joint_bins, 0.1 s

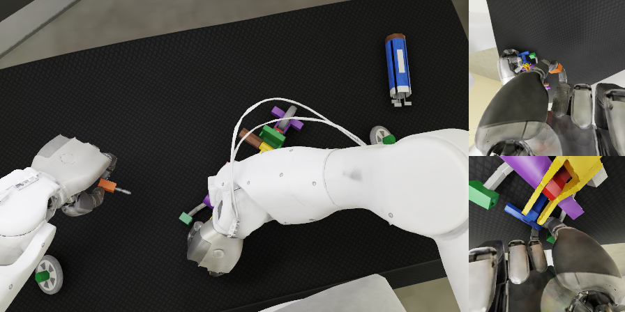R joints 101 4 -53 80 -135 -37 25, 300 81 14, 18 10 -98, 63 -78 4, 11, tips -39 -87 192, -38 -105 193, -20 -77 100, 0 -78 94, 18 -84 82. L joints 131 -63 -55 107 -95 8 6, 439 243 184, 0 0 -100, 92 -40 0, 11, tips -40 87 190, -40 106 191, -22 77 101, -3 78 96, 16 84 85. Camera 239 62 940, 25 -6 -97, -24 -97 0

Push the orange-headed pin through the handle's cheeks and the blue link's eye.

128 126 129 127 128 124 128 0 128 128 128 128 128 128 128 128 128 128 128 128 128 128 128 128 128 128 128 128 128 128 0 128 128 128 128 128 128 128 128 128 128 128 128 128 128 128
